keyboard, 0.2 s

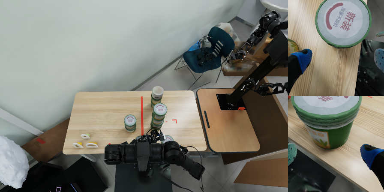R 260 1270 261, -52 42 74, 82 -1 58, 93. L 158 1212 306, 64 76 13, 19 0 -98, 94. Camera 1322, 2 86 51, 100 -2 0

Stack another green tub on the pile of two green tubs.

R> a13 f9 w20 L> d19 f16 w3
